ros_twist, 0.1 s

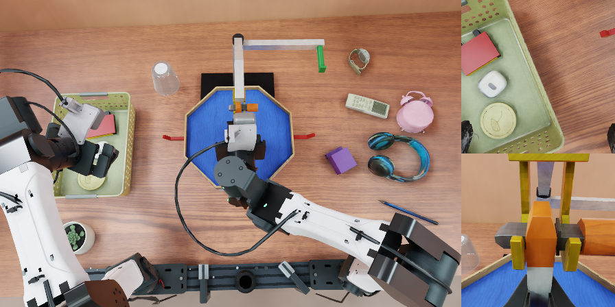R 334 15 231, 99 1 -16, 2 -100 1, 12. L 278 325 228, 42 -18 -89, -40 -92 0, 93. Camera 33 31 895, 32 0 -95, -2 -100 -1

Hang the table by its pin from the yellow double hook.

right_twist: {linear: {x: 0.000, y: -0.005, z: 0.011}, angular: {x: 0.04, y: -0.02, z: 0.03}}
right_gripper: {position: 0.045}
left_twist: {linear: {x: 0.000, y: 0.000, z: 0.000}, angular: {x: 0.00, y: 0.00, z: 0.00}}
left_gripper: {position: 0.093}
